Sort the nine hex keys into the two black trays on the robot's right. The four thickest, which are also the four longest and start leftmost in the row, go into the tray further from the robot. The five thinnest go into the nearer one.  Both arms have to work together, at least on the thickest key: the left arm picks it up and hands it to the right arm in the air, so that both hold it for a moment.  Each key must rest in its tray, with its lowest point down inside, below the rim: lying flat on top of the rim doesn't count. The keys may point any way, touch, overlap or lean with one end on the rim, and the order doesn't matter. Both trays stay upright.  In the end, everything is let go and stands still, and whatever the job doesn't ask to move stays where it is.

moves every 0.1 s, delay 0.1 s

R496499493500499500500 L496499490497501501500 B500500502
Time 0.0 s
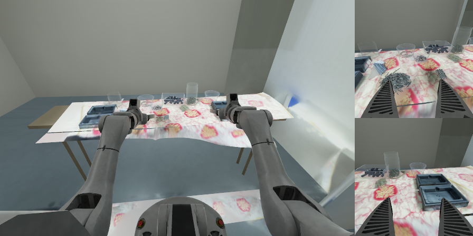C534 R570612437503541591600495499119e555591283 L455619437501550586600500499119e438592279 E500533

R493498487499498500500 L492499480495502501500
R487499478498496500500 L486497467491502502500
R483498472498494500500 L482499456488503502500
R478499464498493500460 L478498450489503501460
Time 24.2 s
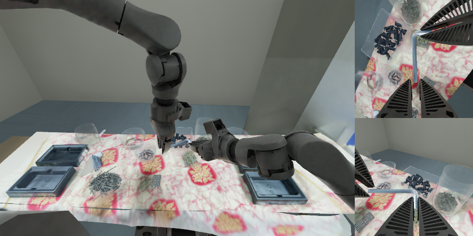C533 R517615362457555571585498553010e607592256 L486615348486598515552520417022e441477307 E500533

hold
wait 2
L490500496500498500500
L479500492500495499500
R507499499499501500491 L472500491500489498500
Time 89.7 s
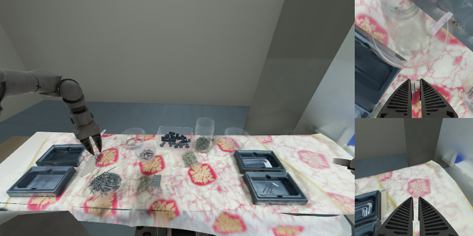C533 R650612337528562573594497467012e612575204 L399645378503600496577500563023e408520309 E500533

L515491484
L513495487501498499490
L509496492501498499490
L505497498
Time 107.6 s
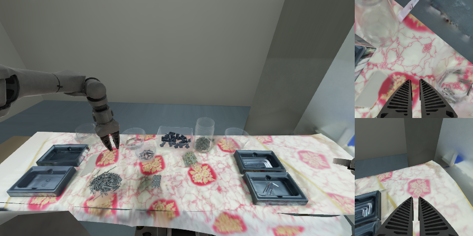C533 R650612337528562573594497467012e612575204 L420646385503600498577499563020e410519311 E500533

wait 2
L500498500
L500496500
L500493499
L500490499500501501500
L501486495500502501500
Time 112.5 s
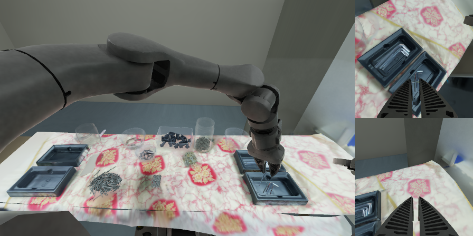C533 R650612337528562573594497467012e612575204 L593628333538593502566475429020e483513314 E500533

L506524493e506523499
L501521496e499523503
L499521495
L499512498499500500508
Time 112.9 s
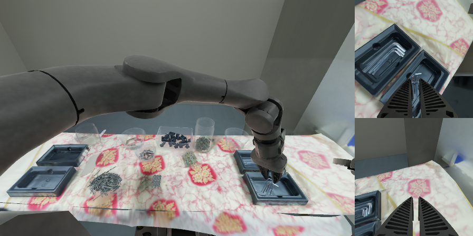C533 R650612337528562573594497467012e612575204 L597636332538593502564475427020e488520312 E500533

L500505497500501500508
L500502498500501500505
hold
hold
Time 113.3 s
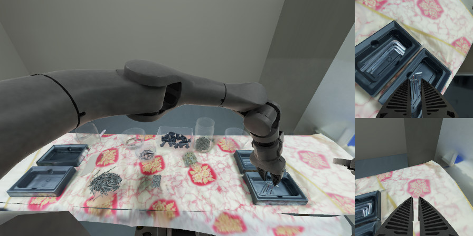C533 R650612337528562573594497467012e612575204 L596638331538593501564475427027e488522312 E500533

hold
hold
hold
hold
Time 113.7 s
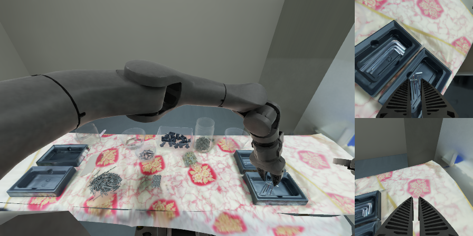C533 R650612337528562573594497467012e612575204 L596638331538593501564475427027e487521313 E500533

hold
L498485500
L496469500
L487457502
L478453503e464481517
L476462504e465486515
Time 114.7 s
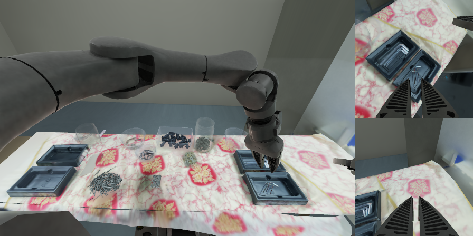C533 R650612337528562573594497467012e612575204 L586617331538593501563475427027e473512318 E500533

L501497500
L501497500
L501497500
hold
hold
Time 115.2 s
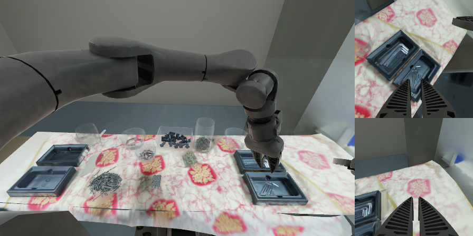C533 R650612337528562573594497467012e612575204 L586617331538593501563475427027e472512318 E500533

hold
hold
hold
hold
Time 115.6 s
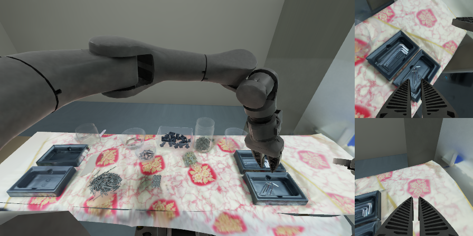C533 R650612337528562573594497467012e612575204 L586617331538593501564475427027e472512318 E500533

hold
hold
hold
hold
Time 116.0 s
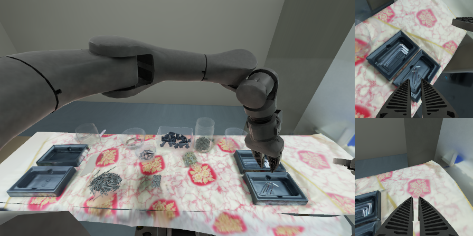C533 R650612337528562573594497467012e612575204 L586617331538593501564475427027e472512318 E500533

hold
hold
hold
hold
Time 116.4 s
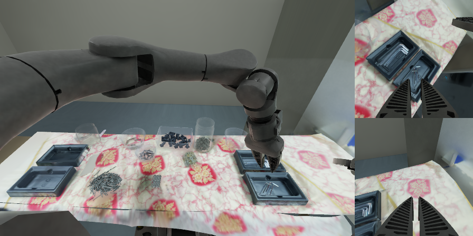C533 R650612337528562573594497467012e612575204 L586617331538593501564475427027e472512318 E500533

done
